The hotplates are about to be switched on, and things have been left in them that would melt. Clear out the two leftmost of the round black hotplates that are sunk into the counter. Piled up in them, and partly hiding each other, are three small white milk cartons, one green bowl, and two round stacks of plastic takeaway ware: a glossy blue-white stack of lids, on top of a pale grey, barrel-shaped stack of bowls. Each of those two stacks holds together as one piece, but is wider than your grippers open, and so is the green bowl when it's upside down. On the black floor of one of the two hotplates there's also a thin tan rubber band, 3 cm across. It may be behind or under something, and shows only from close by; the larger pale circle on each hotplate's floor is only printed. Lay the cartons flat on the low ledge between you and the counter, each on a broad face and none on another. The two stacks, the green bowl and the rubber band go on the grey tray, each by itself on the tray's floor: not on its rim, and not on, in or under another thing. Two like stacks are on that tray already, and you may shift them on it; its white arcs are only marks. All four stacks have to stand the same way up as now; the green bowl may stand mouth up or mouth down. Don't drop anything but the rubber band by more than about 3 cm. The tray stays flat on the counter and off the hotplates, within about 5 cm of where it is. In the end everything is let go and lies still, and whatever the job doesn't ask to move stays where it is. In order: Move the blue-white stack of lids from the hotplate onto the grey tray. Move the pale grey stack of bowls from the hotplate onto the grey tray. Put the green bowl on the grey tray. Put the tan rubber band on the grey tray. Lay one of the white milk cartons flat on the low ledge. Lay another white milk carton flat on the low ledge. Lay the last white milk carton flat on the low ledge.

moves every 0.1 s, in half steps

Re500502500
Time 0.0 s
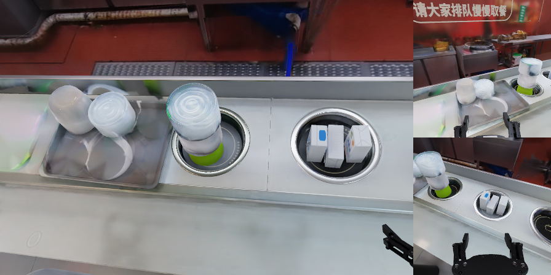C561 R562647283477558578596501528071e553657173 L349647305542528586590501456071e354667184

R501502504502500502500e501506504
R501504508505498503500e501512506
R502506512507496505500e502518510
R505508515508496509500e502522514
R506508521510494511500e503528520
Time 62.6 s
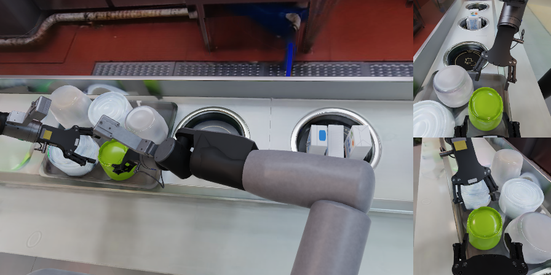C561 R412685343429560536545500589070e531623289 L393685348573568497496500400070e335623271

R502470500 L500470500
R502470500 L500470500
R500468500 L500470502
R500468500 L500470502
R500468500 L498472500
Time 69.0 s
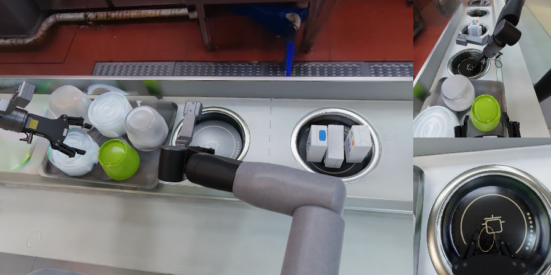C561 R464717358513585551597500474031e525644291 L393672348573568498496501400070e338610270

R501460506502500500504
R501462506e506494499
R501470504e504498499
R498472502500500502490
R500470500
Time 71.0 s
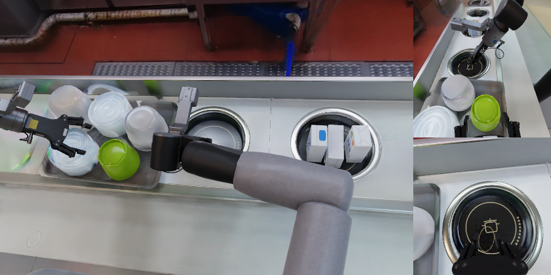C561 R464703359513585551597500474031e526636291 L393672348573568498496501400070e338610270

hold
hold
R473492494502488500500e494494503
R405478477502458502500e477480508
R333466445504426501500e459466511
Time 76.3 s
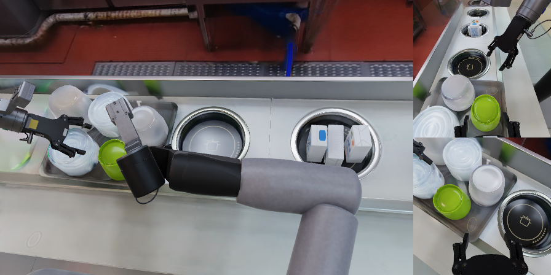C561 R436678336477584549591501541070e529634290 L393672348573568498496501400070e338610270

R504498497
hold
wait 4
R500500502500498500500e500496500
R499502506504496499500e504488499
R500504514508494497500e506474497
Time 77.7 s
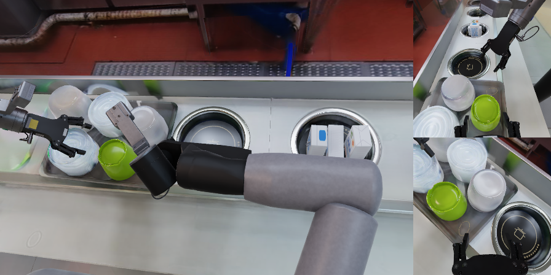C561 R439682342474581553583490555070e533620287 L393672348573568498496501400070e338610270

R559514535510482484500e521426468
R572514531505482483500e522426464
R585514526501486484500e522428460
R595510523499488482500e519432456
R602506515497490482500e519438454
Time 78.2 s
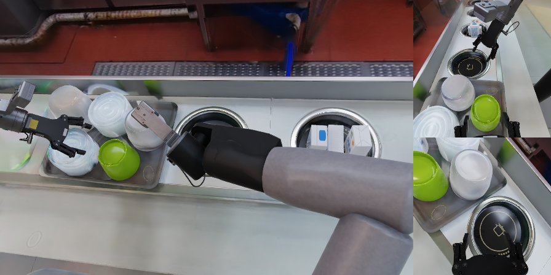C561 R457687347477583550571479567070e538604278 L393672348573568498496501400070e338610270

R603502509495494485500e517444455
R602500503494496487500e515450455
R591498499492498489500e512458460
R579496497492500491500e509468466
R558494496495500493500e508478474
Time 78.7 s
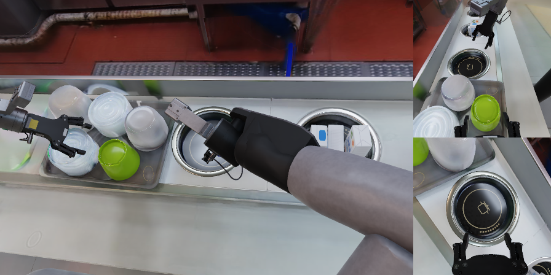C561 R478688346483589543566478572070e541593269 L393672348573568498496501400070e338610270

R536494500e505486483
R516496501e501494492
R506498501
hold
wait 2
R500500502e498498500
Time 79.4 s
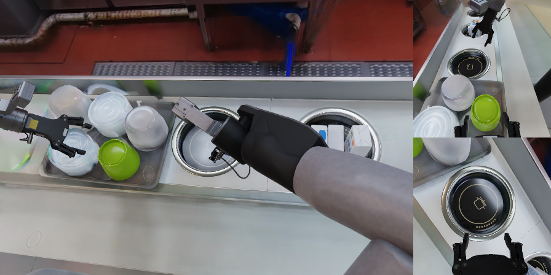C561 R481688346484589543566477572070e542592267 L393672348573568498496501400070e338610270

R503502508500496498500e495500505
R507506515499490494500e489502510
R512512520496486490500e486504514
R520520521494484489500e483504517
R530524523493480485500e481506519
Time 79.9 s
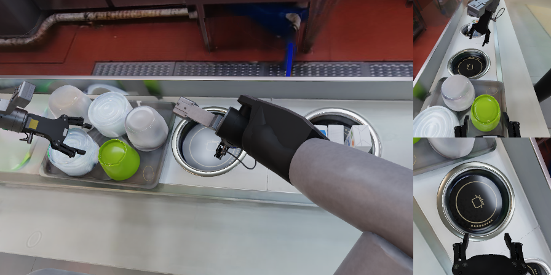C561 R484690350486591539555475580070e539592270 L393672348573568498496501400070e338610270

R540528522491478481500e477506522
R550530520488478478500e476508524
R563530516485480472500e474510525
R575528512483482468500e474512525
R585522508482484464500e474512525
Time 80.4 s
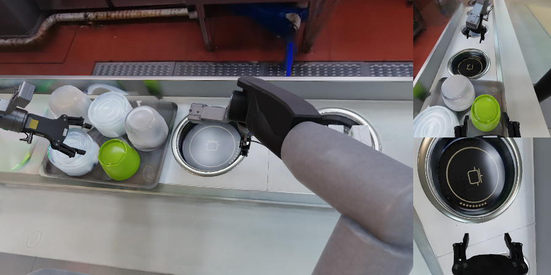C561 R500696354502597525531476592070e533594275 L393672348573568498496501400070e338610270

R592514505482488464500e473512523
R593506501480492465500e473512521
R593498499480494465500e475512520
R585492498482496466500e477512520
R574488496485500470500e478512516
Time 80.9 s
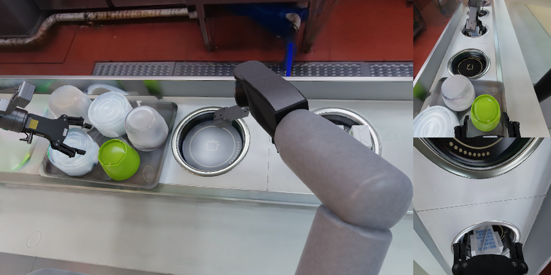C561 R524695353532594510518484597070e528597279 L393672348573568498496501400070e338610270

R560486496488502476500e478508514
R542488497491502481500e479504510
R524492498494502489500e481500507
R508498499e484496503
Re486494502
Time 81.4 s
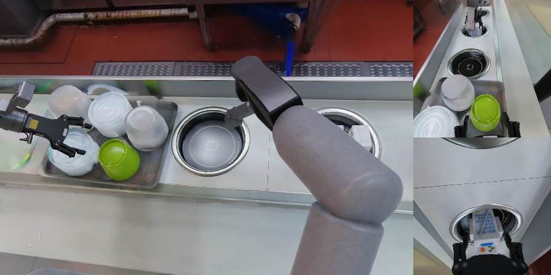C561 R532693352542591504517488598070e527599281 L393672348573568498496501400070e338610270

Re486494500
Re486494500
Re486494500
Re486494500
Re486492500
R508508501494500501500
R518516501486500502500
R523522502484502503500
R523524502484502501500e506550521
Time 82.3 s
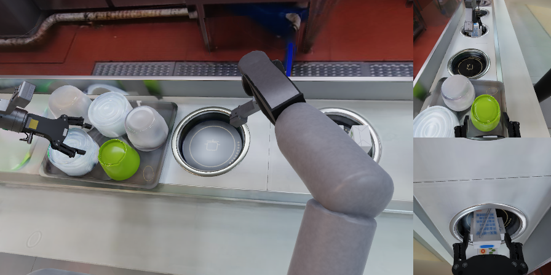C561 R535695352542591495518497598070e527604284 L393672348573568498496501400070e338610270

R512516502490500500500e512540514
R508520499
R515520495
R524520496
R521520494
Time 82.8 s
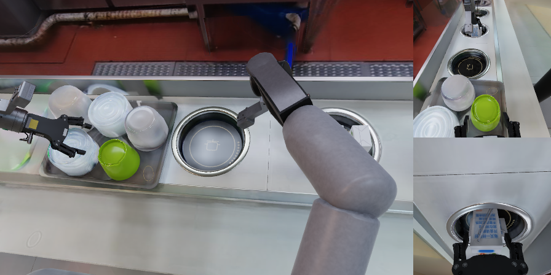C561 R539700352542591493518500598070e530610285 L393672348573568498496501400070e338610270

R523522494e530524495
R523522494e534526494
R515524491
R507514495
R502504498
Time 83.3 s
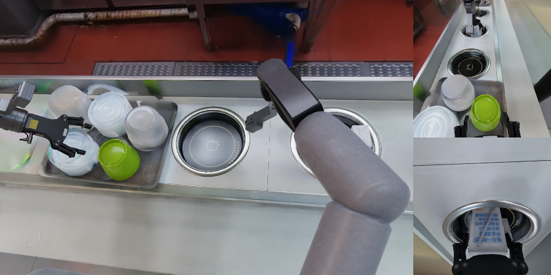C561 R544704351542590492518500598070e535613284 L393672348573568498496501400070e338610270

hold
hold
hold
R498500502500500502481
R498500502500500502481
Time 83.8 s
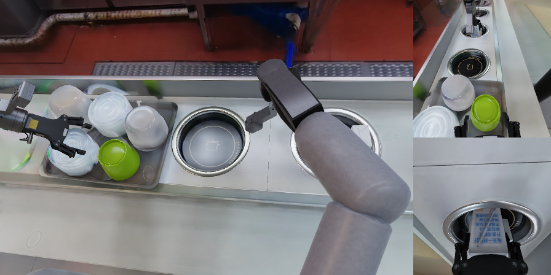C561 R544704351541591492518500598061e535613284 L393672348573568498496501400070e338610270

R500500500500500500487
R500500500500500500493
R500500500500500500493
R500500500500500500493
R500488498502500500490
R500476498504500499490
R500468500506500499490
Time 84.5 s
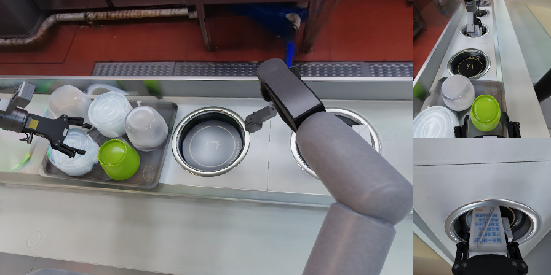C561 R543702350541591493518499598058e536611283 L393672348573568498496501400070e338610270

R502464500508500499504
R502464500506500499500
R502466500506500499490
R500466498508500499490
R499468494508500499504
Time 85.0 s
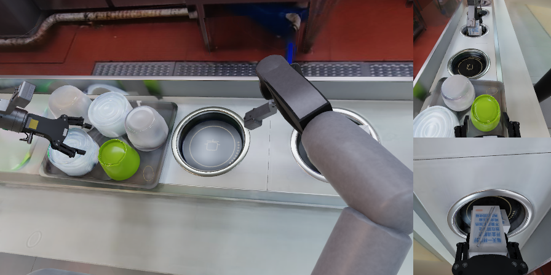C561 R543694349542591498518494598058e539606279 L393672348573568498496501400070e338610270

R499466494510500498500
R499466494510500498490
R499464494510500500490
R499464496510500500504
R499464496510500498500
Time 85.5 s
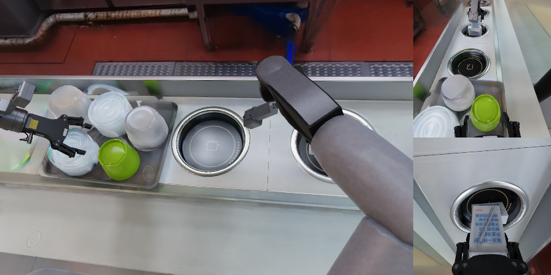C561 R543687347543590504519487597058e542601274 L393672348573568498496501400070e338610270

R497468496510500498490
R498478498506498499490
R500490502504498499504
R500494502
R500496502502500500490
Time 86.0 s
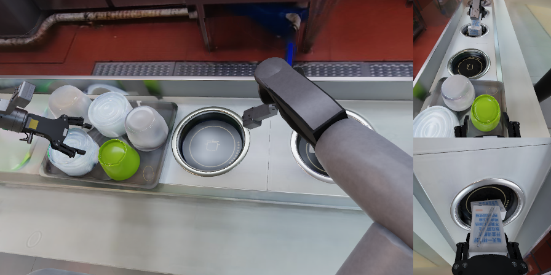C561 R543684346543590508518483597058e544599272 L393672348573568498496501400070e338610270

R501496504
R501496504500500500504
R500496502
R498498502500500500490
hold
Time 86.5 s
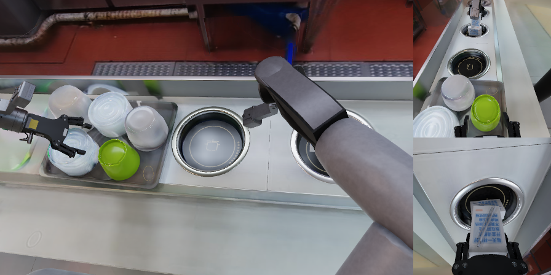C561 R543684347543590508518483597058e544599272 L393672348573568498496501400070e338610270

R498498500500500500504
hold
R500500500500500500490
R443500499497484507490e490494504
R304498480486446523504e461478511
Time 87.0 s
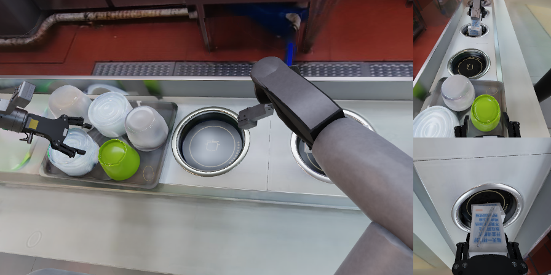C561 R534684346538592509510486599058e541598272 L393672348573568498496501400070e338610270

R157496425472400537500e428460518
R260492437482428523490e447470511
R273494382479424520490e442470508
R260500323467410524504e434468505
R329498362476434514500e448476505
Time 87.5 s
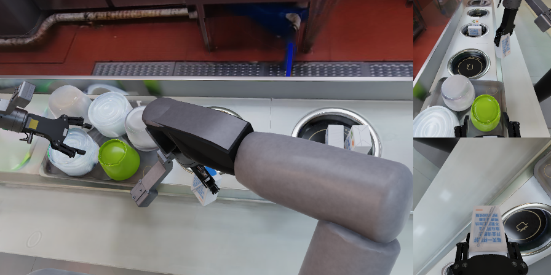C561 R468683317508600502441503581058e527591275 L393672348573568498496501400070e338610270

R428500421488466504490e472488501
R471500462494484503490e490494500
R482500479498492502504
hold
R502502498500500500490
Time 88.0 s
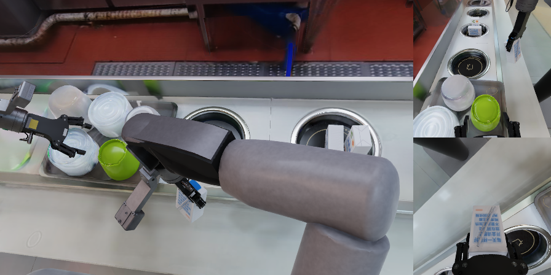C561 R462683311507600500433504574058e524589275 L393672348573568498496501400070e338610270

hold
R502500498498500500504
R498506498498500502500e505506503
R489522496494500511490e516520510
R476542488489498522490e532540519
